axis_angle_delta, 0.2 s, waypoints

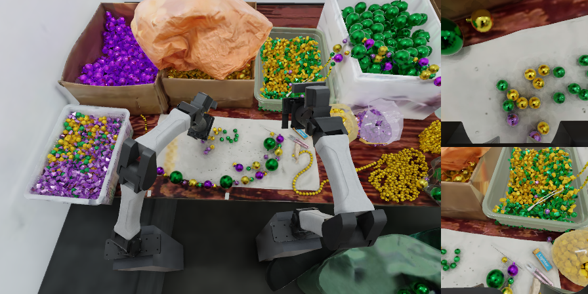R 331 -310 233, 75 -2 -66, -3 -100 1, 73. L 392 31 56, 32 -15 -94, -42 -91 0, 35. Camera -124 -19 958, 46 -3 -89, -10 -100 -2

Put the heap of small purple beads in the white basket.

right rotation: -0.07 1.00 0.02 0.1
left position: 0.1 -0.2 0.0; rotation: -0.54 -0.65 -0.53 0.6; gripper: 3.7
